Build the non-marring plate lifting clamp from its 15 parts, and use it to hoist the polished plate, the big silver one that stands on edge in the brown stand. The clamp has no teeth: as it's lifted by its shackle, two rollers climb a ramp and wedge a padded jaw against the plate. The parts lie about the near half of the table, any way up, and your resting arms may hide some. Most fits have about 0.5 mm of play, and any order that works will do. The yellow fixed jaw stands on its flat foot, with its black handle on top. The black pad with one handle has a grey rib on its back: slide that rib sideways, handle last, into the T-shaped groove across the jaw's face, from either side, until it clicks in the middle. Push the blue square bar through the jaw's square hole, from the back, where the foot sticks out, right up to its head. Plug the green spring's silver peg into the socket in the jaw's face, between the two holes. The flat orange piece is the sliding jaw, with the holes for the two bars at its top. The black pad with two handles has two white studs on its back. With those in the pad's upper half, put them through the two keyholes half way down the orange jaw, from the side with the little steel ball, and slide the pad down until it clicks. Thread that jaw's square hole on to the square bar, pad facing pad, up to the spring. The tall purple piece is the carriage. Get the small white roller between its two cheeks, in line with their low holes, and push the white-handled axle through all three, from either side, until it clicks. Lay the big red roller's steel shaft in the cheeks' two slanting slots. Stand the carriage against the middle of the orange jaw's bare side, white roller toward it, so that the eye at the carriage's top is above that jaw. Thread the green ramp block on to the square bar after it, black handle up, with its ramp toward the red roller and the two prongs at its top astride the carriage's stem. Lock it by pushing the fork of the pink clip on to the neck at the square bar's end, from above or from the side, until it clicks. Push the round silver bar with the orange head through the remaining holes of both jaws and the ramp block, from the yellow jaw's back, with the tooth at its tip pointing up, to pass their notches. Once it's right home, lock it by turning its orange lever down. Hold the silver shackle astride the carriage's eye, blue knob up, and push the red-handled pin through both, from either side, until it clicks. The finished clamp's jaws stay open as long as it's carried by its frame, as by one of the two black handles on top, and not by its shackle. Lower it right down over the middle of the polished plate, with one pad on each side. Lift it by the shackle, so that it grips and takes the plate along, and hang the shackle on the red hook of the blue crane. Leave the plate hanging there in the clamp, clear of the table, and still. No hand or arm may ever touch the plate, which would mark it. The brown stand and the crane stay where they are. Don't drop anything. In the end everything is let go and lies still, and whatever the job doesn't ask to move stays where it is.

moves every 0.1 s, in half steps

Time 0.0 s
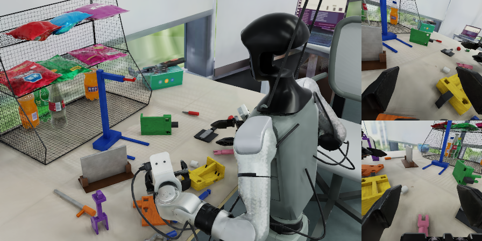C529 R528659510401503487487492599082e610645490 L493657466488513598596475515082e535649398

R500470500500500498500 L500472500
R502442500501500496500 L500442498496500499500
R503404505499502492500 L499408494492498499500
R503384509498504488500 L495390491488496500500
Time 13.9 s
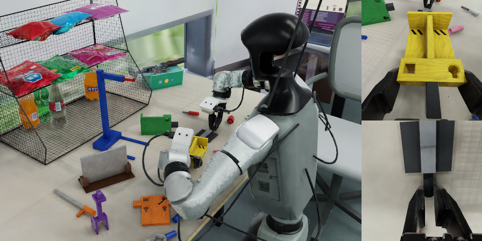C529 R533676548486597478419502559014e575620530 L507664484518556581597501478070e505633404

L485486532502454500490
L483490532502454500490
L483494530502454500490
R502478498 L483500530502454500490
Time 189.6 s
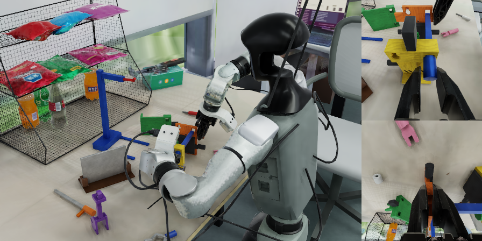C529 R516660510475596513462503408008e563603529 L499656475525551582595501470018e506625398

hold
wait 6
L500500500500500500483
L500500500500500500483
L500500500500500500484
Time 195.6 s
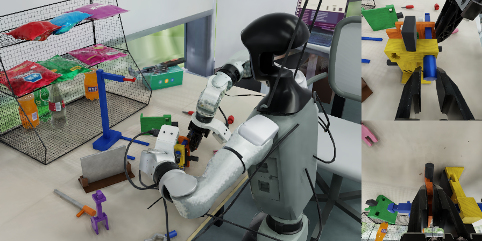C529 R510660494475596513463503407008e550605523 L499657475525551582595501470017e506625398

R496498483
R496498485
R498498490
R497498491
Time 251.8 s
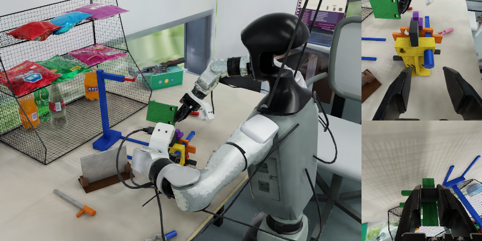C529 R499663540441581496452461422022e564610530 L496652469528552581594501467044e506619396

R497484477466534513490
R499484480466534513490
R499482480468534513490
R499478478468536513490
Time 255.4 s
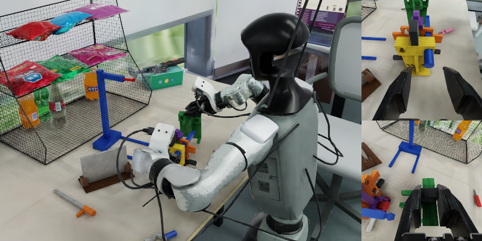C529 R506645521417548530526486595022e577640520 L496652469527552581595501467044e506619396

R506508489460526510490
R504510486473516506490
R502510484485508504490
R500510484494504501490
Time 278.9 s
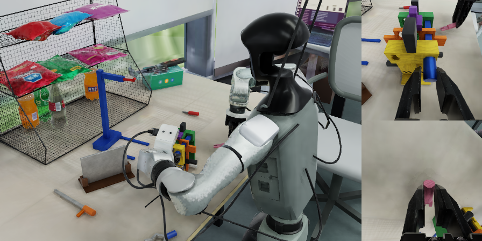C529 R541669512490598484483483403014e583617530 L499656475528551581594500467017e504624399

R494488485467534477490
R492486487469534477490
R490482486469534477490
R488480488469536479490
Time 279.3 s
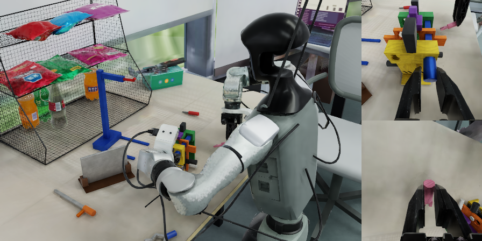C529 R541668511499595470461472412014e579615531 L499656475528551581594500467017e504624399

R486476488469536479490
R481472489468536481490
R477468491468538481490
R477464493470538481490
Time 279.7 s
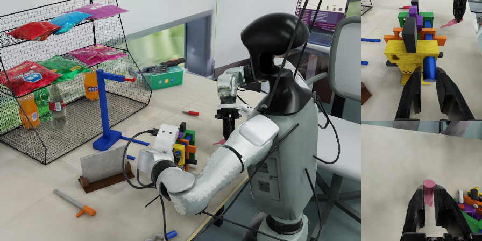C529 R540664510504589455440466428014e577613531 L499656475528551581594500467017e504624399

R473460492470538483490
R471456494468538485490
R468452495468538487490
R464446497468538487490
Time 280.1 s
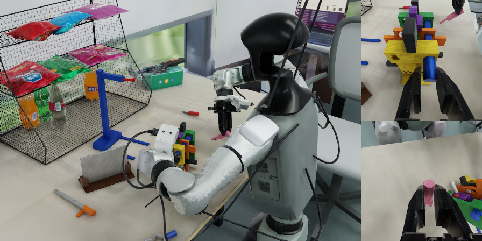C529 R536658509502580440423463448014e575612531 L499656475528551581594500467017e504624399

R462444496468536487490
R460442500466538487490
R458442500466536487490
R456440499466536487490
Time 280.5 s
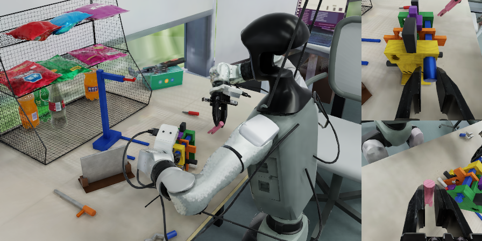C529 R532650509496568427411465473014e574610531 L499656475528551581594500467017e504624399

R454442497466534487490e484482500
R454444499464534485490e482482499
R456452499464532483490
R458458498464532481490
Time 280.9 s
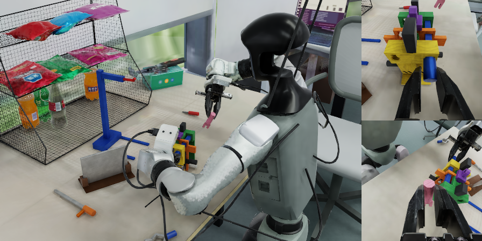C529 R526642508488554416404473496014e572608531 L499656475528551581594500467017e504624399

R456460497468532481490
R454460497468532481490
R453466493468532481490
R453468493466532481490
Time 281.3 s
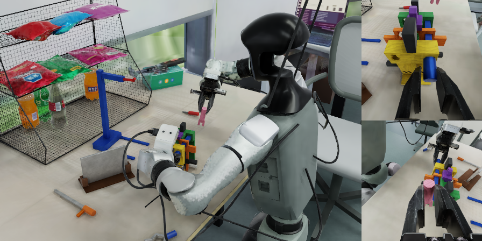C529 R519638507478541411402488519014e571608531 L499656475528551581594500467017e504624399

R456472494470528483490
R460476494473524488490
R464478495479518491490
R472480496484512496490
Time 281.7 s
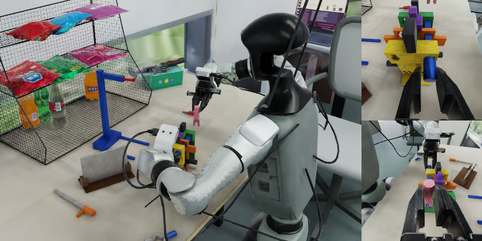C529 R515636506470531410405501532014e570608531 L499656475528551581594500467017e504624399

R479488495492508499490
R481492495495506503490
R483498491495504503490
R483500491495504503490
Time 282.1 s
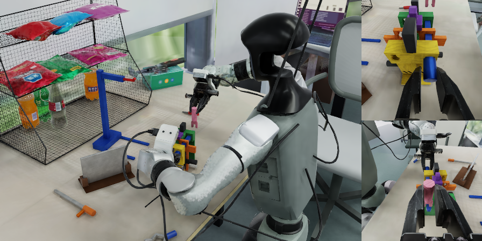C529 R513637505468529410406504534014e569609531 L499656475528551581594500467017e504624399

R487496494
R488492496
R490490499
R490490501
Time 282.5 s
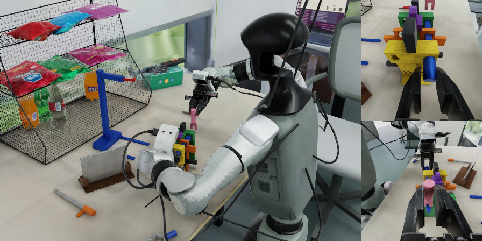C529 R513638504467528410406504535014e569610531 L499656475528551581594500467017e504624399

R490488499
R490488499
R492488501
R494492501
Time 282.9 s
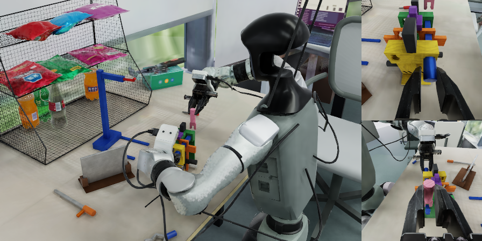C529 R512637504467527410406504535014e568610531 L499656475528551581594500467017e504624399

R496494501
R498496502
hold
hold
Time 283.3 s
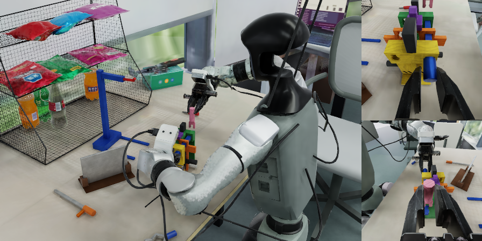C529 R511637504467527410407503535014e568610531 L499656475528551581594500467017e504624399

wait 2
R500506498
R502512498
R502512498
R504514499
R502514500
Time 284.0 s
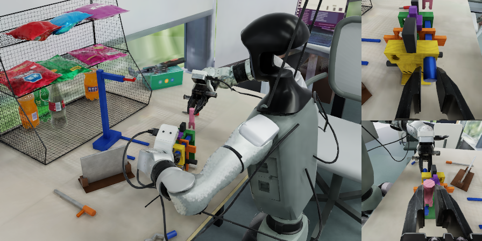C529 R511637504466526410407502536014e568610531 L499656475528551581594500467017e504624399

R504512501
R504510501
R504510501
R504510501
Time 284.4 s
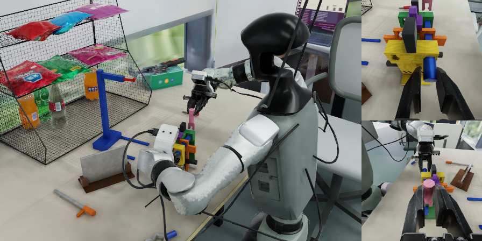C529 R511638504466526410407502536014e568611531 L499656475528551581594500467017e504624399

R504510501
R504506499
R502504498
hold
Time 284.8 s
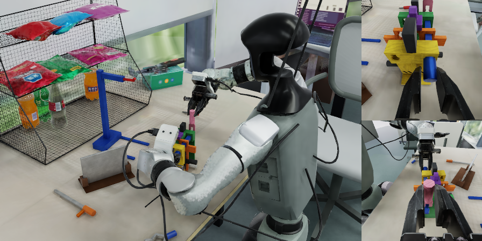C529 R512639504466527410407503536014e568611531 L499656475528551581594500467017e504624399

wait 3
R500502500
R500506500
R500508500
R500508500
R500506502
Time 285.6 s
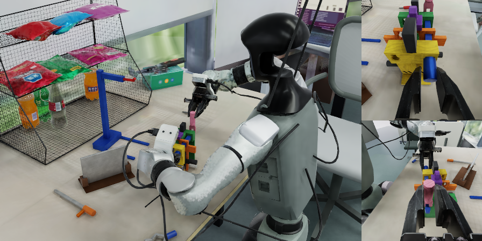C529 R512640504467527410406503535014e568612531 L499656475528551581594500467017e504624399

R500506502
R500508502
R498510500
R498512500
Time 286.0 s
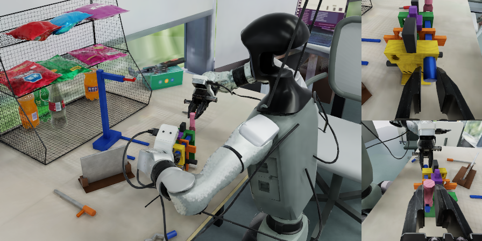C529 R512641504466526410407502535014e568612530 L499656475528551581594500467017e504624399

R500512500
R500514502
R500512502
R500512502
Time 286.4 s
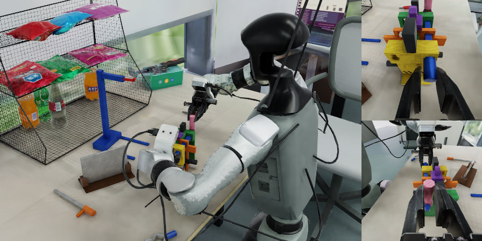C529 R512643504466526410407503536014e567614530 L499656475528551581594500467017e504624399

R500510500
R500506500
R500506500
R500502500
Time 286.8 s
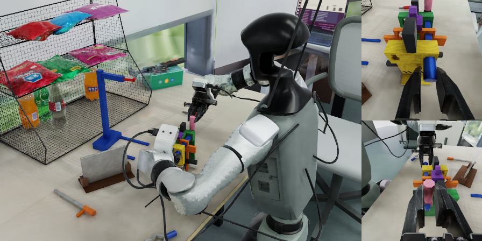C529 R512644504466526410406502535014e567614530 L499656475528551581594500467017e504624399

R500498500
hold
hold
hold
hold
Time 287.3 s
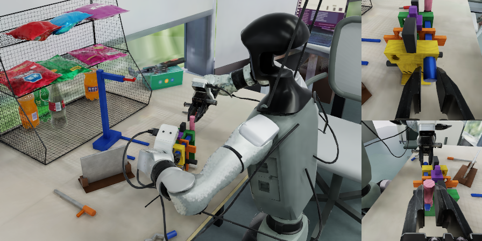C529 R512644504466526410407503536014e567614530 L499656475528551581594500467017e504624399

R500500502500500498514 L500500500500500500514
R500500502500500500510 L500500500500500500514
R500500502500500500507 L500500500500500500511
hold
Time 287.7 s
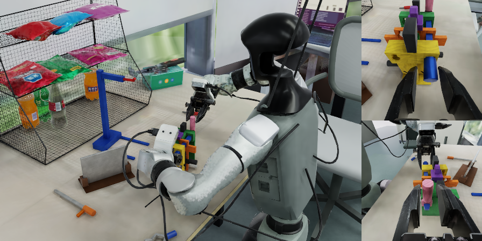C529 R512644504466527410407503536024e567614530 L499656475528551581595500468029e505624399

hold
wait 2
R507492519 L491486478
R516486539 L484474457
R505478545502510502482 L466474444503492496500
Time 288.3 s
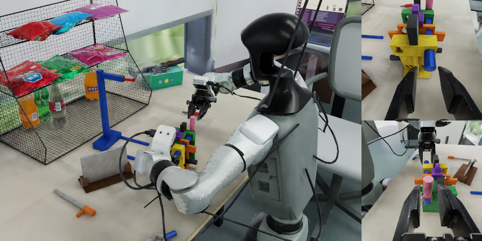C529 R513643508467527410406503535019e567614530 L496655470527552581595499469029e506621397

R492476541504520503482 L452478444507486495500
R485478532504522501492 L445482449507482495500
R474498528503524496500 L438488452507476495529
R466518527499528492500 L434496454505470493529
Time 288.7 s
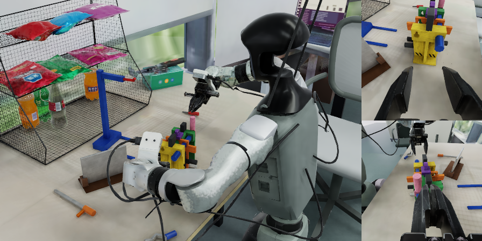C529 R510641513456530415411502546003e569612531 L488653461519549585598496480048e508617393

R465526529499528492500 L439500459505470493516
R471548516501526494500 L437502460503468494500
R477570503503524494500 L435504460501466494500
R484564498505518497500 L444504465499470494500
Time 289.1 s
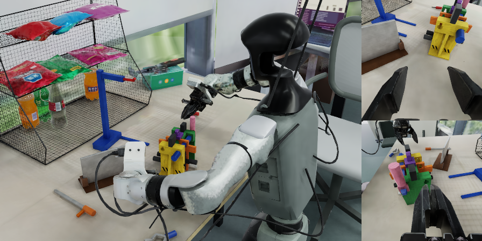C529 R505649515445532423420505559003e567615530 L478654454505548588600492499057e510617392

R491558493506514499500 L442512465497466495500
R493560491506512501500 L435518462495460495500
R496554487504508501500 L429526461492454497500
R494540485504506501500 L434528466492452499500
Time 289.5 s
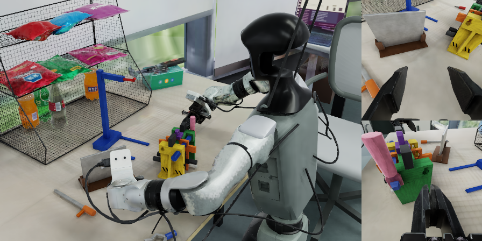C529 R503658513440533427424503564003e567620529 L467657448486550585597491522057e510618392

R494522487 L442532469490452499500
R495512479 L447532474490452501500
R499508482 L453532475490454501500
R501506490 L459532476490454499500
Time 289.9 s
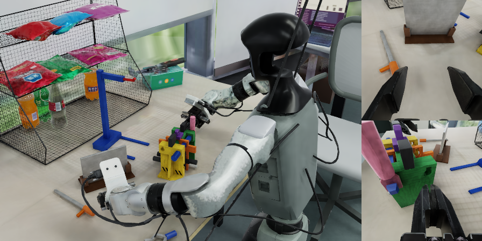C529 R502660510439534429425502566003e566620529 L459663444463555574587494548057e511618391

R502504498 L464526470492454497500
R502504498 L470522471495458495500
R502504498 L479514477496470497500
L485508480499474496500
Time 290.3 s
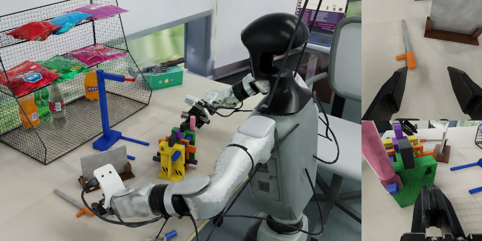C529 R502660510439534429425502566003e566620529 L454666440448558563574495567057e511619391

L489506478499476496500
L491504478499478494500
L491500478499480496500
L492500483498484498500
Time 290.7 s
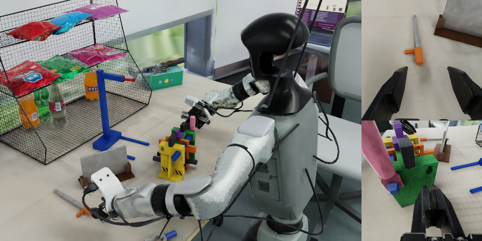C529 R503660510439534429425502566003e567620529 L453667437442560556565493575057e512619390

L492506487499482496500
L488508488497478493500
L489510490499480492500
L497508493499488494500
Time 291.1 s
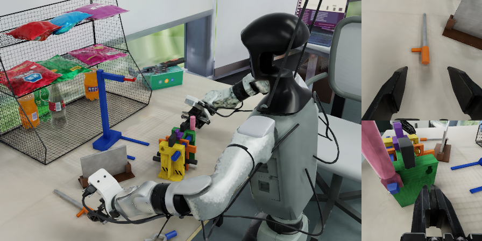C529 R503660510439534429425502566003e567620529 L451668436438562549557492582057e512619390

L499506494498494498500
L501502496
L501502496
hold
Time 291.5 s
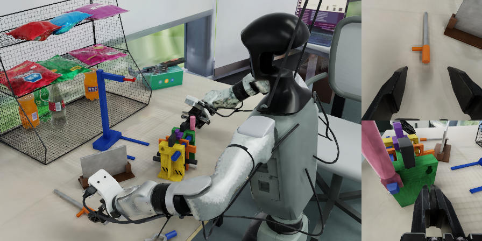C529 R503660510439534429425502566003e567620529 L451668436438562548555492583057e512619390

L499502496
hold
L489514504502500498477
L480526511504500499477
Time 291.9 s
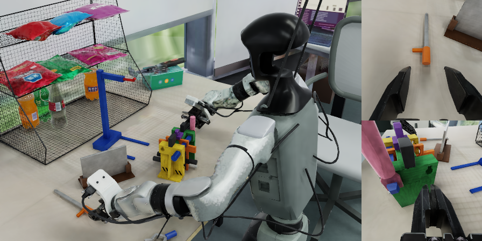C529 R503660510439534429425502566003e567620529 L450668437437561549555490583042e511621391

L478532511502500498487
L490530501
L492524501
L493520507
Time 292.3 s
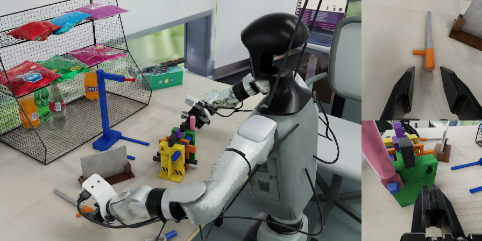C529 R503660510439534429425502566003e567620529 L447672438437561549554489584035e510625394

L493520509
L495518505
L495516507
L495516509
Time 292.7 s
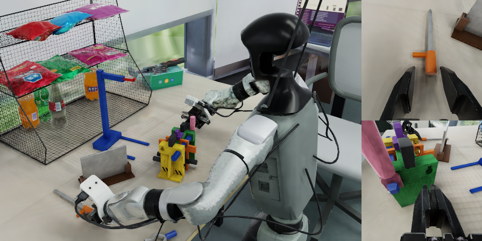C529 R503660510439534429425502566003e567620529 L445674439437561548554489584035e508628396

L495518509
L497512506
L500508502
L504504503
